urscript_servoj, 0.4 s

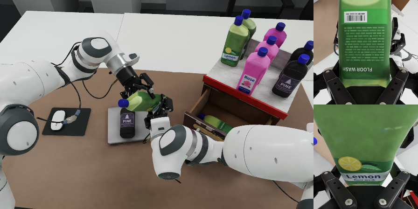R joints 18 12 30 -124 -129 128 92, 553 48 201, 97 20 -16, 25 -61 75, 88. L joints 10 34 -36 -80 -37 80 -10, 505 81 243, -63 -63 -45, 17 -68 72, 84. Camera -4 -7 924, 60 6 -80, 8 -100 -1
servoj([0.3219, 0.2066, 0.5212, -2.1612, -2.2454, 2.2289, 1.6144]) # right
rq_move(0) # right
servoj([0.1770, 0.5863, -0.6219, -1.4028, -0.6456, 1.3998, -0.1830]) # left
rq_move(12) # left

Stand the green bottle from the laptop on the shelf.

servoj([0.3343, 0.2484, 0.5226, -2.1364, -2.2474, 2.1645, 1.6334]) # right
rq_move(1) # right
servoj([0.1746, 0.5908, -0.6219, -1.3978, -0.6451, 1.3983, -0.1835]) # left
rq_move(75) # left
